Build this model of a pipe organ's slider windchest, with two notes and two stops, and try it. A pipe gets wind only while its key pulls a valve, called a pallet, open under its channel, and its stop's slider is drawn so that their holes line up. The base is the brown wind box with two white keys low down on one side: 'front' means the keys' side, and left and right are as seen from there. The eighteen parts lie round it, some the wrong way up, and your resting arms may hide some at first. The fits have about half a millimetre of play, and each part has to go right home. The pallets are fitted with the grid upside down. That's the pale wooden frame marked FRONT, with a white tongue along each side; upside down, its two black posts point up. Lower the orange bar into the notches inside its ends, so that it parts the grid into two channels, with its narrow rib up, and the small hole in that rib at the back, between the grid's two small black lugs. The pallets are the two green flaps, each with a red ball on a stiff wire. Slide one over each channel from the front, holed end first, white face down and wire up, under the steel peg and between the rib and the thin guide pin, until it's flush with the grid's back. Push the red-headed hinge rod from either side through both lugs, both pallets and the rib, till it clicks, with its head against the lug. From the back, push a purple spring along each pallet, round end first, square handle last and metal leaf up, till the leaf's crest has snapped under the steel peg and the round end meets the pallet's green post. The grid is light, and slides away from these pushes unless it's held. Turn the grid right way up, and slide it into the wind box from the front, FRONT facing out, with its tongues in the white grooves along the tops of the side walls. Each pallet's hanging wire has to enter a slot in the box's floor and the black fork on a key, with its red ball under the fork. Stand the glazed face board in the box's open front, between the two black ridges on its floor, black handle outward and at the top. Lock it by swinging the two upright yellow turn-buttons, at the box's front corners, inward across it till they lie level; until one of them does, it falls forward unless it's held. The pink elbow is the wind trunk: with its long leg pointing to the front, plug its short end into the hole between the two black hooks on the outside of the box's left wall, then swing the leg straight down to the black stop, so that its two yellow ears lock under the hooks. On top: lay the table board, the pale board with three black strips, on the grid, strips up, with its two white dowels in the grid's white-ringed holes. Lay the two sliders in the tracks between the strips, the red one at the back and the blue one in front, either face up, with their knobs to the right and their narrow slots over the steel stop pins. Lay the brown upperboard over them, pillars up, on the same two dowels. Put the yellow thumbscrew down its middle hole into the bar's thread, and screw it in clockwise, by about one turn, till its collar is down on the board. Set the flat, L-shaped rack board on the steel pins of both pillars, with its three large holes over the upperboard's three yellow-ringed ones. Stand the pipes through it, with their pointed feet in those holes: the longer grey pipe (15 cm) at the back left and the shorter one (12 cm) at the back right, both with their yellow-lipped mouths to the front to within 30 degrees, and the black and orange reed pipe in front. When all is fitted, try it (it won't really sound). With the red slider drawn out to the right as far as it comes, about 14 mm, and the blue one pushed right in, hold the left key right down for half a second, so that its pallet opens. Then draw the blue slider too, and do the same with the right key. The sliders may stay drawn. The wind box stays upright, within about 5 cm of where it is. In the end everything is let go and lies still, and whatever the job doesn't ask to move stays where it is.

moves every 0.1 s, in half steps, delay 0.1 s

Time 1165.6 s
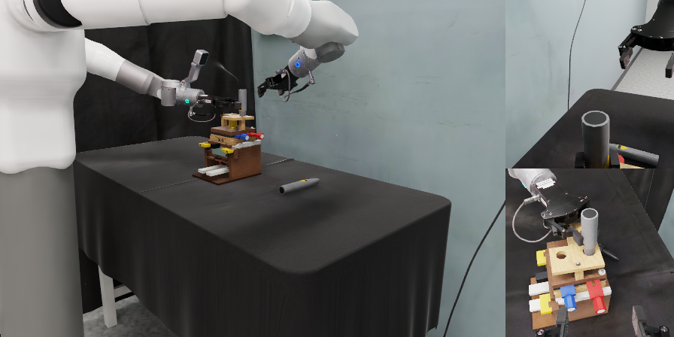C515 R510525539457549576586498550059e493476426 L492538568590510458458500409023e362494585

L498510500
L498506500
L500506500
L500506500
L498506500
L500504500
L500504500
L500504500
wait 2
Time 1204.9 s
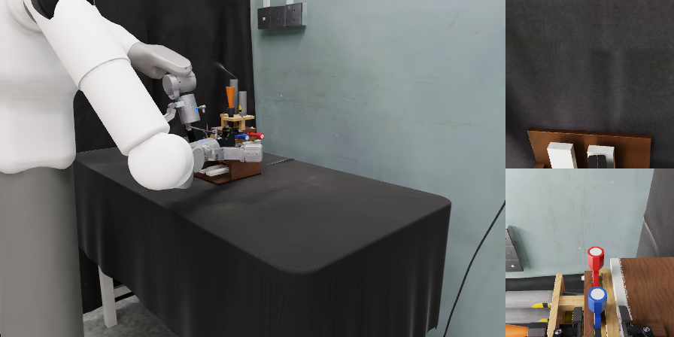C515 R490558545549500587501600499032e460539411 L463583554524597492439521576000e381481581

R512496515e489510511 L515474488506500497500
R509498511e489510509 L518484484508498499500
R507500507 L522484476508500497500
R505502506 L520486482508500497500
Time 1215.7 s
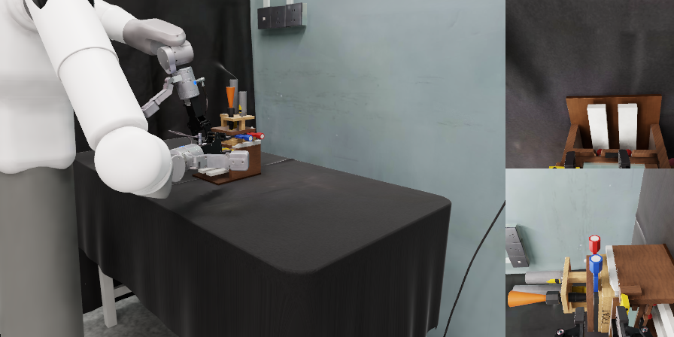C515 R482558524549500587500600499029e455533391 L466564546526597504439513578041e383471579

hold
hold
hold
hold
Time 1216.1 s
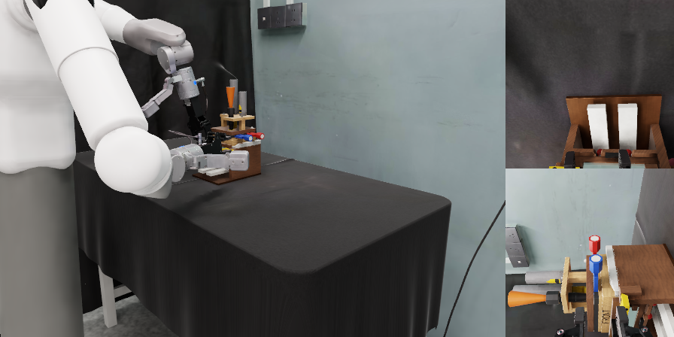C515 R482558524549500587500600499029e455533391 L466564546526597504439513578041e383471579

hold
hold
hold
hold
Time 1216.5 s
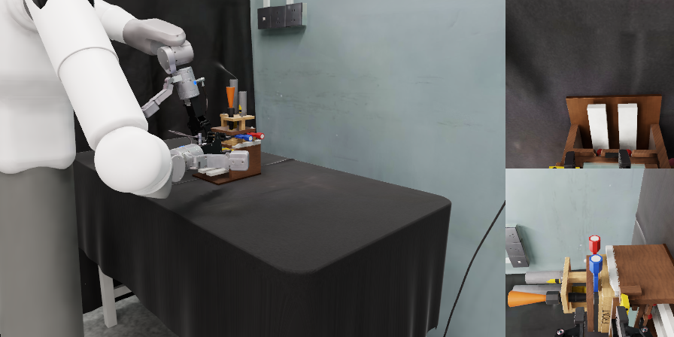C515 R482558524549500587500600499029e455533391 L466564546526597504439513578041e383471579

hold
hold
hold
hold
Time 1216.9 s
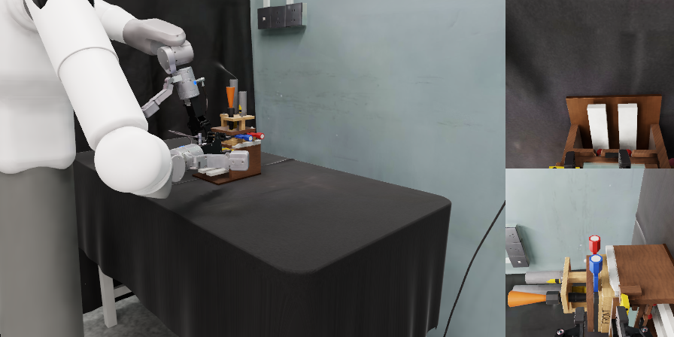C515 R482558524549500587500600499029e455533391 L466564546526597504439513578041e383471579

done
